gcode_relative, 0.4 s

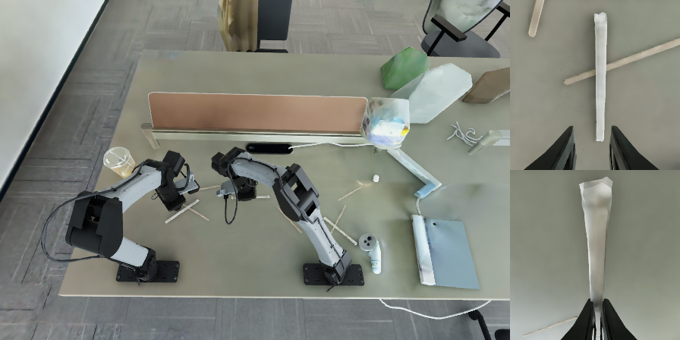R 278 -31 42, 1 -30 -95, 100 5 0, 8. L 227 248 61, 1 0 -100, -77 -63 -1, 29. Camera -180 -26 992, 52 -1 -86, 1 -100 2

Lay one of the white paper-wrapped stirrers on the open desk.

T1 G91 G1 X0.4 Y-0.3 Z0.3 A0.0 B0.0 C0.0 S0.0
T2 G91 G1 X0.5 Y0.3 Z0.0 A0.0 B0.0 C0.0 S28.1
